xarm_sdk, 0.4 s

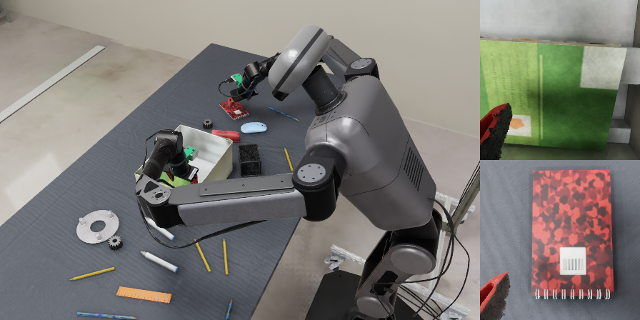R 509 -459 74, 41 -29 -86, -56 -83 0, 89. L 463 81 114, 3 -24 -97, -100 1 -4, 80. Camera -111 867 1127, 31 -66 -69, -91 -42 0
right.set_servo_cartesian([508.9, -459.4, 74.3, 179.7, -30.1, -34.1])
right.set_gripper_position(842)
left.set_servo_cartesian([463.0, 81.4, 113.8, -177.9, -13.7, -90.8])
left.set_gripper_position(755)

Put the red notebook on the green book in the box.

right.set_servo_cartesian([527.3, -469.2, 37.7, 179.6, -30.1, -34.1])
right.set_gripper_position(850)
left.set_servo_cartesian([460.5, 82.8, 160.1, -178.0, -14.9, -89.7])
left.set_gripper_position(375)
